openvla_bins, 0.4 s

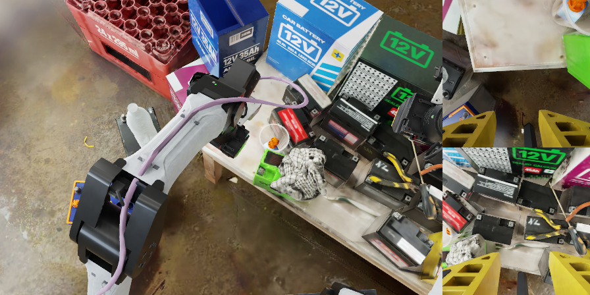R 337 -37 620, 15 -3 99, 93 35 -13, 38. L 9 -14 802, 6 25 97, 81 55 -20, 34. Camera 892, 0 -35 -94

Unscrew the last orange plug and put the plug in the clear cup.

128 128 128 128 128 128 100 92 141 134 124 124 124 91
